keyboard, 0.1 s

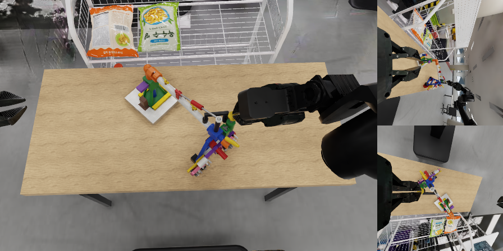R 114 599 277, -44 86 25, -13 -34 93, 0. L -401 606 305, 90 23 37, 38 0 -93, 18. Camera 846, 0 92 38, 100 0 0

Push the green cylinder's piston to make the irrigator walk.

R> f4 L> x1
